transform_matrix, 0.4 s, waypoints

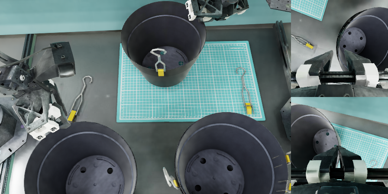R 246 -133 203, 36 29 -89, 29 -94 -19, 1. L -50 205 227, -8 -35 -93, -91 -35 21, 27. Camera -275 16 767, 45 1 -89, -1 -100 -2
right matrix: 0.887 0.287 0.361 0.246 0.188 -0.940 0.285 -0.133 0.421 -0.185 -0.888 0.203; gripper: 0.001
left matrix: 0.401 -0.912 -0.080 -0.050 -0.868 -0.351 -0.352 0.205 0.293 0.211 -0.933 0.227; gripper: 0.027

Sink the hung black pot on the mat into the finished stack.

right matrix: 0.858 0.386 0.339 0.139 0.268 -0.899 0.347 -0.152 0.439 -0.207 -0.874 0.342; gripper: 0.000
left matrix: 0.401 -0.913 -0.080 -0.050 -0.868 -0.351 -0.350 0.205 0.292 0.210 -0.933 0.227; gripper: 0.028
